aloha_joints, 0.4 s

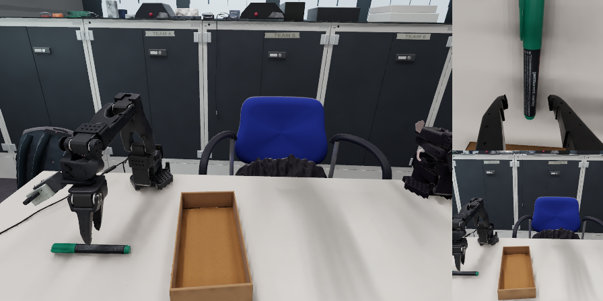R joints 13 12 0 73 14, 232 -51 50, 8 -2 -100, -100 2 -8, 32. Camera 640 161 387, -91 5 -41, 5 100 1
[0.225, 0.210, -0.007, 1.282, 0.249, 0.28]

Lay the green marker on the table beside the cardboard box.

[0.230, 0.253, 0.028, 1.197, 0.248, 0.28]
